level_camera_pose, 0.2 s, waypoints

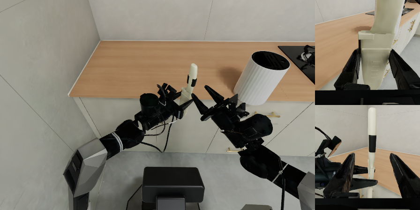R 139 353 368, -57 -32 76, 80 1 60, 62. L 104 426 418, 79 1 61, 61 0 -79, 48. Camera 753, -1 75 66, 100 1 0
R535588342443468576580501560062 L526607355579501561561500421048

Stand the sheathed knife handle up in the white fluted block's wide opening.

R532587346443468576580501560050 L526606354579501561561500421005
